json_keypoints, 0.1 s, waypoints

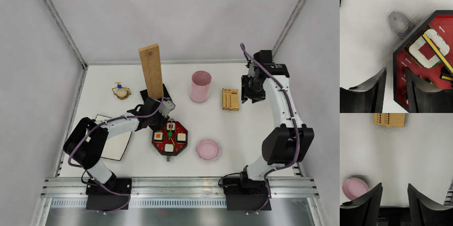R 330 -316 215, 35 -2 -94, -3 -100 1, 37. L 292 82 51, 37 -43 -83, -75 -66 0, 28. Camera -160 2 970, 49 3 -87, 0 -100 -3
{"right": {"points": [287.7, -314.3, 327.2, 330.9, -287.9, 214.7, 329.1, -344.8, 215.1]}, "left": {"points": [247.6, 132.8, 150.0, 273.7, 65.8, 51.0, 310.0, 97.6, 50.8]}}

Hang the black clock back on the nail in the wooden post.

{"right": {"points": [286.8, -313.9, 326.3, 330.6, -287.6, 214.0, 328.8, -345.1, 214.5]}, "left": {"points": [249.6, 131.4, 148.5, 276.3, 63.7, 50.1, 312.3, 95.2, 49.9]}}
